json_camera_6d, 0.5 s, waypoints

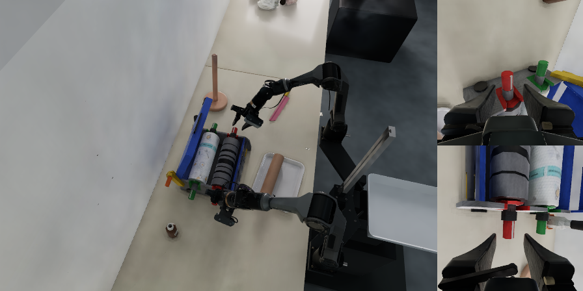R 95 -95 1400, -49 60 63, -87 -42 -28, 43. L -1 218 1200, -37 16 91, -86 -43 -27, 44. Camera 1234, 0 -54 -84
{"right": {"position": [0.095, -0.095, 1.400], "rotation": [-0.099, 0.683, -0.724, -0.865, -0.418, -0.277], "gripper": 0.043}, "left": {"position": [-0.001, 0.218, 1.200], "rotation": [-0.352, 0.886, -0.301, -0.859, -0.434, -0.272], "gripper": 0.044}}

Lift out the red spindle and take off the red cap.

{"right": {"position": [0.080, -0.067, 1.428], "rotation": [-0.107, 0.685, -0.720, -0.866, -0.420, -0.271], "gripper": 0.044}, "left": {"position": [-0.009, 0.230, 1.239], "rotation": [-0.345, 0.888, -0.303, -0.862, -0.428, -0.272], "gripper": 0.044}}
